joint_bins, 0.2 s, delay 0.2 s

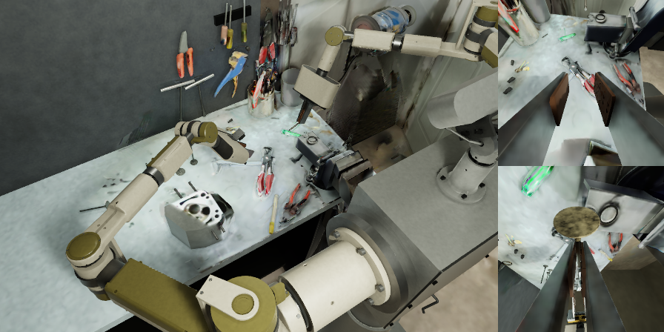R joints -6 67 -62 -69 -76 -63, 583 -176 169, -13 43 -89, -99 -15 7, 5. L joints 11 59 -88 -102 46 33, 552 65 178, 11 -66 -74, -99 -17 0, 30. Camera -121 442 1069, 54 -31 -78, -50 -86 0

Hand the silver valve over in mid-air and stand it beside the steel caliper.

121 144 131 126 147 133 0 128 128 128 128 128 128 94
